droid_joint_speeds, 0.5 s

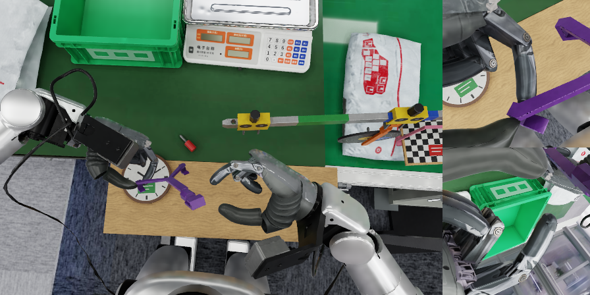R joints -17 -16 36 -127 15 24 0, 247 -18 398, -20 91 -36, 86 34 38, 31, tips 68 136 107, 68 147 132, 26 100 80, 22 99 84, 8 124 87. L joints -52 36 -59 -90 43 -60 15, 257 127 279, -84 -37 -41, -52 77 37, 8, tips 36 -139 98, 22 -131 143, -11 -109 87, -17 -112 85, -26 -133 88. Camera 209 -22 908, 20 2 -98, 9 -100 0

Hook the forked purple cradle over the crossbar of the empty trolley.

[-0.02, 0.00, 0.01, 0.00, 0.00, 0.01, 0.00, 0.71, 0.000, 0.000, 0.000, 0.000, 0.000, 0.000, 0.000, 0.000, 0.000, 0.000, 0.000, 0.000, 0.000, 0.000, 0.000, -0.07, 0.04, -0.11, -0.02, 0.04, 0.05, -0.08, 1.00, 0.000, 0.000, 0.000, 0.000, 0.000, 0.000, 0.000, 0.000, 0.000, 0.000, 0.000, 0.000, 0.000, 0.000, 0.000]
